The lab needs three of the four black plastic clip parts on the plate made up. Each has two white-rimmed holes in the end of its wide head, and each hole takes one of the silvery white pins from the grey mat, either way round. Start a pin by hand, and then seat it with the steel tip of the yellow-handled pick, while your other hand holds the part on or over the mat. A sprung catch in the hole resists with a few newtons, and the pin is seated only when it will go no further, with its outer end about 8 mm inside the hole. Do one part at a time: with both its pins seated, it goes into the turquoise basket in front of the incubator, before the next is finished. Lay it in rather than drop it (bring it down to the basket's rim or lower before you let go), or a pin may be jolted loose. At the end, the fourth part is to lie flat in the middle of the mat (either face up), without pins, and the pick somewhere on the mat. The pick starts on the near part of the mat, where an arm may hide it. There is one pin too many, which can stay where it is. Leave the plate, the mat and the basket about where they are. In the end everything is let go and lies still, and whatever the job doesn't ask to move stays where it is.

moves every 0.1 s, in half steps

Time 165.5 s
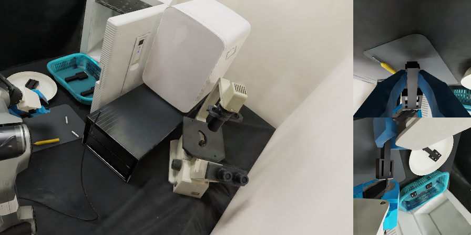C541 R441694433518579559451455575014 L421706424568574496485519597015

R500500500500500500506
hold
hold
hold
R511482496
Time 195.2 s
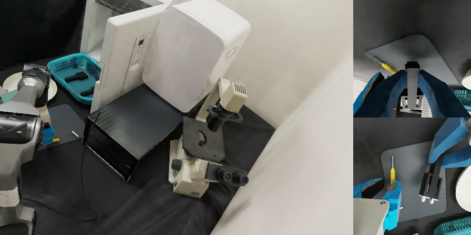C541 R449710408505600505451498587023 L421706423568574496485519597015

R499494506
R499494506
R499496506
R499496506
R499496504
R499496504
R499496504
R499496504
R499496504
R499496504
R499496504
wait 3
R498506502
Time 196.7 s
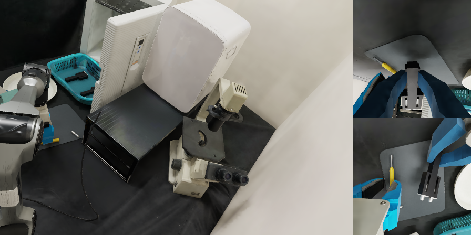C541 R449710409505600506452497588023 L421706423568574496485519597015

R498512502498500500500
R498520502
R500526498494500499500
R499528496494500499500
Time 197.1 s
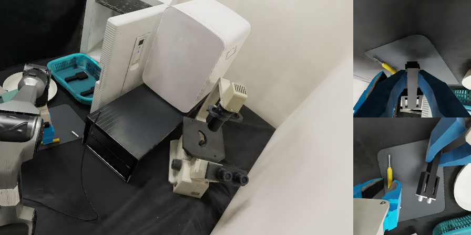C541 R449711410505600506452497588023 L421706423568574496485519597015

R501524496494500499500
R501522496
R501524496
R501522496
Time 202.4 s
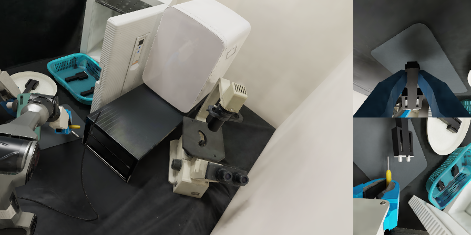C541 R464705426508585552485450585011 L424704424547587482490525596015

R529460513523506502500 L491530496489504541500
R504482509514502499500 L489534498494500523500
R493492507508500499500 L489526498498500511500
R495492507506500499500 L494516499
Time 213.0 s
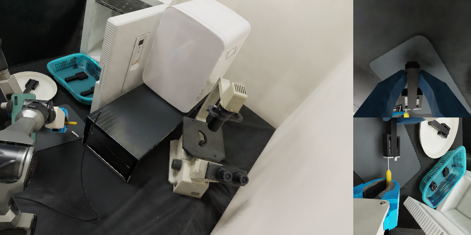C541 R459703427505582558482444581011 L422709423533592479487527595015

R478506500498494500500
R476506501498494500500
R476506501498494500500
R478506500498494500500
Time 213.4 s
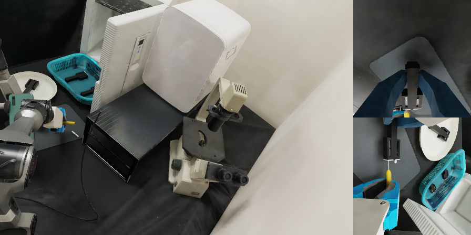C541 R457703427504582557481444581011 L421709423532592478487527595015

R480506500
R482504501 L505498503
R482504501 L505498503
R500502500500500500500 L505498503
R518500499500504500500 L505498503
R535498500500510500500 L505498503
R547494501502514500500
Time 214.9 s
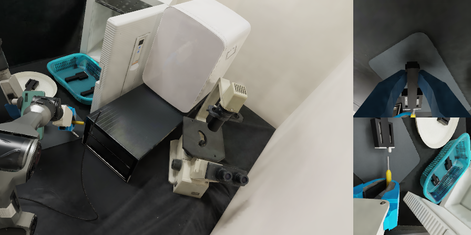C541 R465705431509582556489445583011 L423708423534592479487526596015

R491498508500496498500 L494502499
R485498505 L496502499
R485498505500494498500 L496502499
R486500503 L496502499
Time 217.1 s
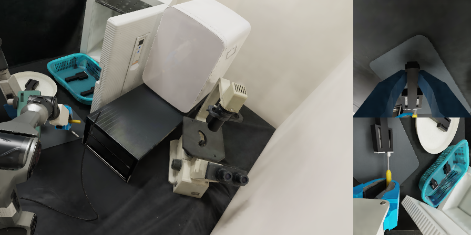C541 R462705432508582556485445582011 L422709423533592479487527596015

R486502503
R484502503498496500500
R482502503
R482502503498494500500
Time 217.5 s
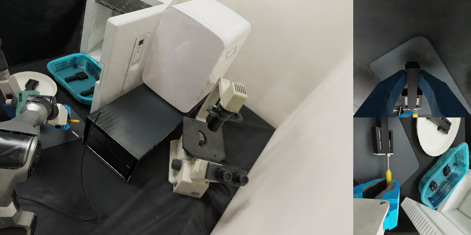C541 R460705432507583556483445582011 L422709422533592478487527595015

R482502501
R484502501
R480502502500496500500
R478502502500494500500
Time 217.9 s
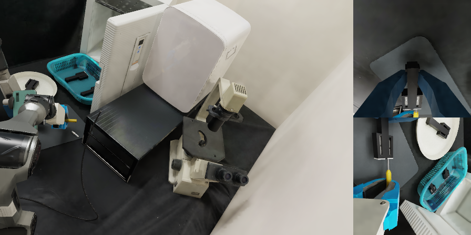C541 R458705432505583556482446582011 L422709422533592478487527595015

R478502500500494500500
R478504502500494500500
R480504502
R482504501
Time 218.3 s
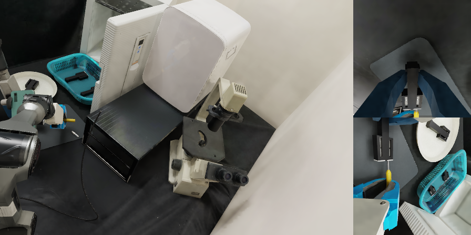C541 R457705432505583556481446582011 L421709422532592478487527595015

R484502501 L505498503
R484502501 L505498503
R500500502500500500500 L504498501
R515498501500504500500 L505498503
R518498501 L505498503
R527496501500506500500 L504498501
R529496501502508500500
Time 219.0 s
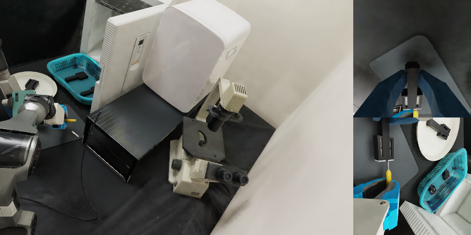C541 R458705432505583556482446582011 L422709423533592479487527595015

R531494500502508500500
R531494500502508500500
R533494500502506500500 L496500499
R531494500502506500500 L496500499
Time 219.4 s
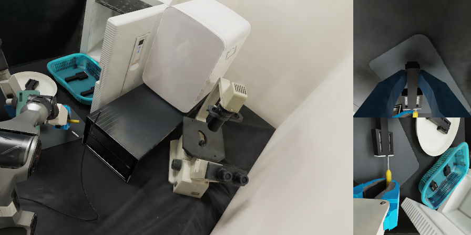C541 R461705432507583556485445582011 L422709423534592479487527596015

R529494501502506500500
R522494500
R516494501
R513494502
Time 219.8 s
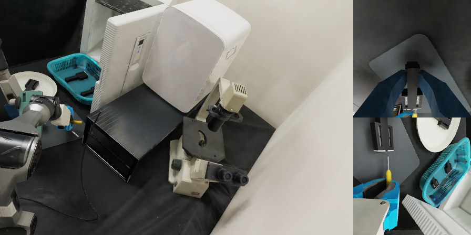C541 R463705432508583556486445583011 L422708423534592479487527596015

R510494500
R510494500
R510494500
R510494500
R508494500
R508494500
R508494500
R508494500
R508494500
R508494500
R508496500
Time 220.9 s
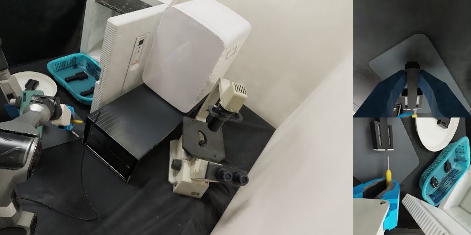C541 R464705432508582556487445582011 L422708423534592479487527596015

R506498501
hold
hold
hold
L488486510502498498500
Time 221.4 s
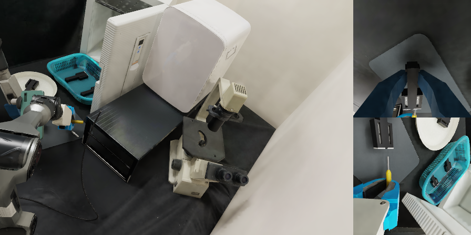C541 R464704432508582556487445582011 L422708423534592479487527596015

L475470521505498495500
R486504482493498497500 L479448563514490489500
R473508464485494497500 L488434598522484486500
R455516433455478490500 L523444624519476494500
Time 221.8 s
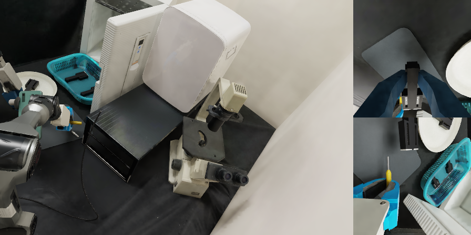C541 R463705429508585553485449584011 L420700434540591488482520596015

R440520412428460485500 L552462633515470503500
R432524401416448485500 L568482632508460511500
R427532392413444490500 L573494627507452513500
R441546403434458494500 L574496622508446511500
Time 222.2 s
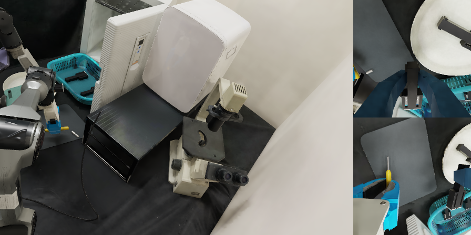C541 R453707417505598518459486590011 L430695456536593503462512592015

R456552421455474496500 L574496622512442508500
R475548452477488498500 L574494624515440503500
R487542474487494498500 L575494626516440501500
R495532483492498500500 L580498631517444495500
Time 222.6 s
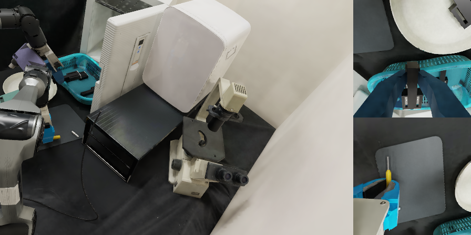C541 R449713411505600506452497588011 L442694476530593521435504576015

R496524489 L580502633519450492500
R494516491 L571544615512464498500
R496512491 L561578598505478503500
R496512489 L540596560497488507500
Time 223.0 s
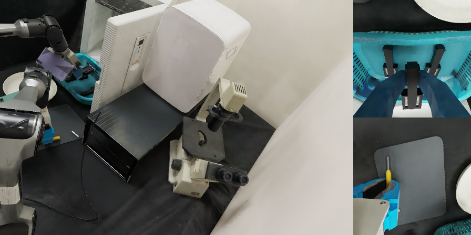C541 R449714411504600506452497588011 L454701494525592531422500562015

R498510488 L524596532494494509500
R498510488 L514570518495496507500
R496510489 L513544514
R498510488 L510526508
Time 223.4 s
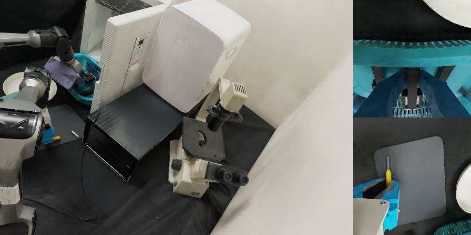C541 R449714411504600506452497588011 L455713496520594528421499561015

R498510488 L509514506
R498510488 L509510506
R498510488 L507510505
R498510488 L507508505
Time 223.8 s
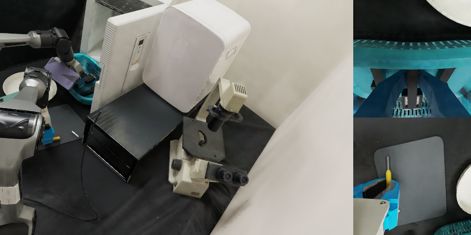C541 R449715411505600505452498588011 L455714496521594528421499561015

R498508488 L507508505
R496506491 L507506505
R497502494 L507506505
R497502496 L507506505
R497502496 L507506505
R497500496 L507506505
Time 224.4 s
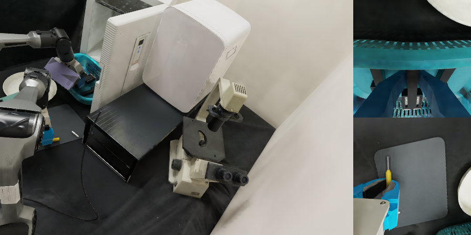C541 R449716410505600504452498588011 L455714497521594529420499561015

R497500496 L507506503
L506506501
L506506501
L504506501
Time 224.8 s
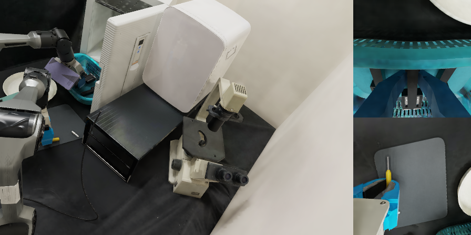C541 R448716410505600504452499588011 L456714497521593529420499561015

L504506501
L504506501
L504504501
L504504501
L504504501
L502504500
L504504499
L502504500
L504504499
L502504502
L502502502
hold
L504502501
hold
R500500500502500500514 L502502502500500502517
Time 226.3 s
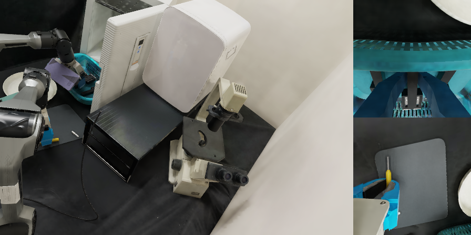C541 R448716410505600504452499588013 L456714497521593529420499561018

R500500500502500500512 L502502502500500502517
R500500502500500500507 L502500500500500502509
L497506496
L497508494
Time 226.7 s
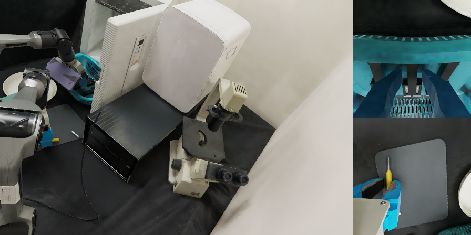C541 R448716409505600503452499588022 L457713498521593530421499561030

L497508494
R502478502504500499500 L494486491500500500500
R502458502 L491464487502500498500
R510418486517500503500 L474418472505498493500
R515386473528502507500 L458378459508498488500
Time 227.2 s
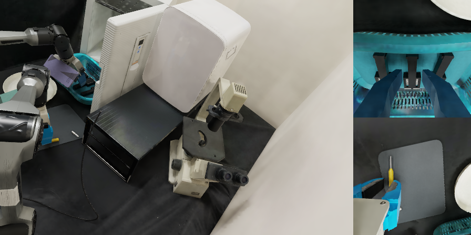C541 R448708409504600508452495588022 L455706495524592532420500561030

R531406439528514517500 L421394438500482488500
R544444408521522526500 L394426426490470490500
R552482397525526526500 L375476422478452494500
R547496404535524522500 L372506425474444493500
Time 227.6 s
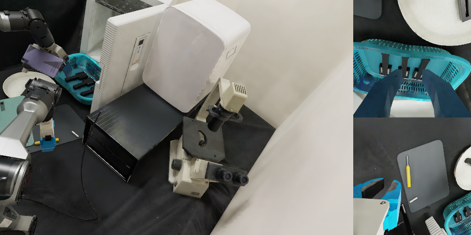C541 R455699393493598521465478591022 L439693484524592532412507546030

R534498434531516514500 L371534421471438495500
R527496460524508508500 L375550420469436500500
R516494487515502501500 L384562426472446505500
R511494502510500498500 L387570428473456509500
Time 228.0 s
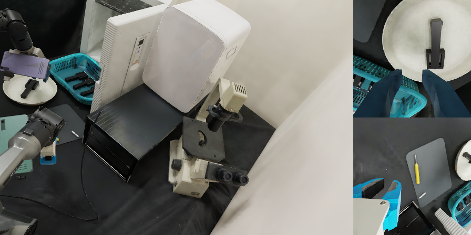C541 R458699384490594531472467590022 L419699472514596525402511515030

R506496509506500499500 L417566449480474512500
R506496509506500499500 L449556469484486511500
R506496509 L479534484491494506500
R506496509 L490520492494496503500
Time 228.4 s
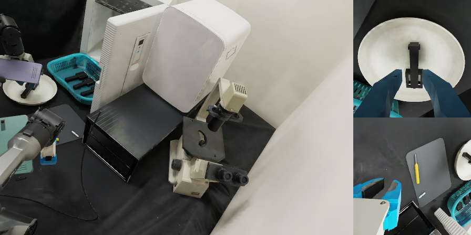C541 R458699384490594531471467590022 L411706467507598520400506507030

R506496509 L495516493494496503500
R505496507 L497512494
R505496507 L497512494
R503498506 L497510494
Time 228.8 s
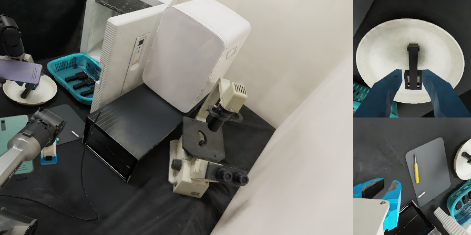C541 R459698385490594532471466590022 L411707467507598520400506506030

R503500506 L499508494
R503500506 L497508494
R503498506 L499508494
R503498506 L499506496
R503498504 L499506496
R503498504 L499506494
R503498504 L499504494
R503498506 L499504494
R503498504 L499504494
R503498504 L499504496
R503500504 L499504496
R503500504 L499504496
L500504498
L500504498
L499504496
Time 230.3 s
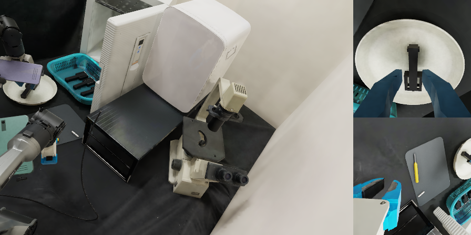C541 R459698385490594533471465589022 L411707467507598519400506505030

L499504496
L499504496
L499504496
L499504496
L499504496
L499510496
L499516496494500503500
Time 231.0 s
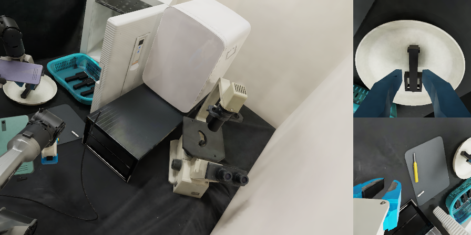C541 R459698385490594534471465589022 L411708467506598519400506505030

L497524496493500505500
L497528496493502507500
L498522502495502505500
L500518502
